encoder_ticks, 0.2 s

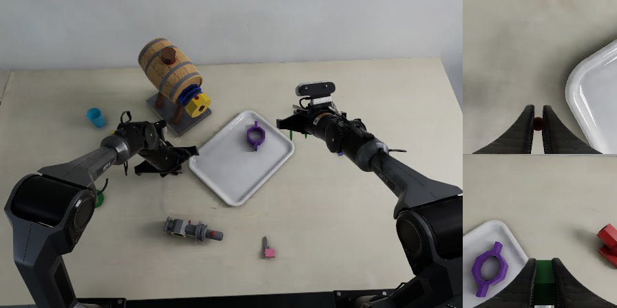R joints 14 105 -62 8 9 -2, 461 -187 139, 68 19 -71, 17 -98 -10, 14. L joints -17 119 -71 -19 42 -18, 363 134 34, 8 -23 -97, 22 -95 24, 9. Camera 2 -4 857, 44 -1 -90, -3 -100 0
2203,3244,1340,2142,2151,2031,14,1851,3397,1239,1829,2526,1844,9

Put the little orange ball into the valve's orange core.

2236,3248,1338,2187,2049,1994,0,1874,3363,1258,1808,2503,1793,0
